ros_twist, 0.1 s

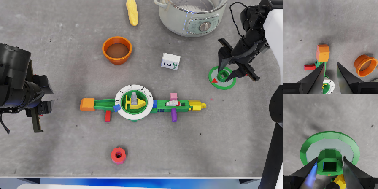R 418 -261 70, -12 22 -97, -87 -49 0, 34. L 271 232 163, 41 -13 -90, 90 21 38, 18. Camera 4 -1 706, 46 0 -89, 3 -100 2

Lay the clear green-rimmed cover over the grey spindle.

right_twist: {linear: {x: -0.040, y: 0.121, z: 0.027}, angular: {x: -0.01, y: -0.01, z: -0.20}}
right_gripper: {position: 0.000}
left_twist: {linear: {x: 0.000, y: 0.000, z: 0.000}, angular: {x: 0.00, y: 0.00, z: 0.00}}
left_gripper: {position: 0.018}
